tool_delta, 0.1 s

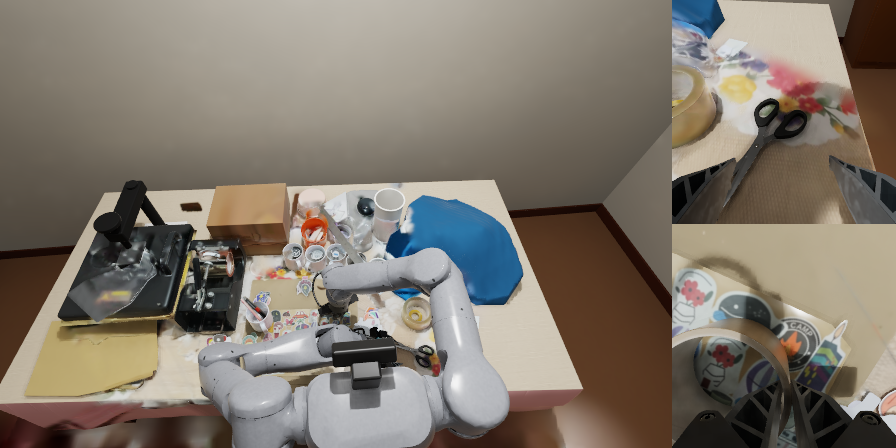R -25 1173 504, 0 100 0, 91 0 41, 5. L 161 1139 358, 78 62 9, 12 -1 -99, 65. Camera 1214, -2 79 62, 100 3 0

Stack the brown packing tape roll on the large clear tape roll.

R499503484500500500495 L500500500500500500501
